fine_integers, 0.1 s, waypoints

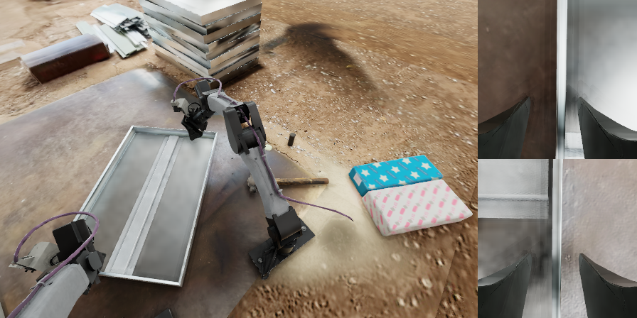R 585 -207 27, 43 55 -71, 78 -62 -1, 50. L 237 293 26, 43 52 -74, 77 -64 0, 49. Camera -115 9 714, 53 -35 -78, -55 -84 0
58547,-20684,2690,-23720,-11357,-9681,4964,23704,29274,2553,-24175,-11346,-9357,4873

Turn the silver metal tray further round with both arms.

58547,-20684,2690,-23729,-11388,-9735,0,23697,29203,2481,-24162,-11367,-9366,0
